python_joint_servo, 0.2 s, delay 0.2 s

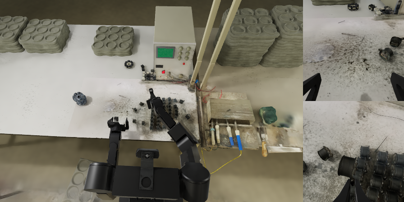R joints -45 3 46 -70 -29 -21 66, 591 2 110, 55 21 -81, 35 -94 -1, 6. L joints -3 -6 2 105 4 0 -31, 453 233 93, 95 1 -32, 0 -100 -2, 99. Camera -95 -35 1268, 51 3 -86, 3 -100 -1
right.servo_j([-0.779, 0.054, 0.800, -1.229, -0.504, -0.362, 1.143])
right.gripper.move(0.006)
left.servo_j([-0.054, -0.099, 0.029, 1.837, 0.078, 0.005, -0.547])
left.gripper.move(0.099)

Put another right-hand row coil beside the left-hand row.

right.servo_j([-0.841, -0.120, 0.805, -0.847, -0.504, -0.351, 0.959])
right.gripper.move(0.000)
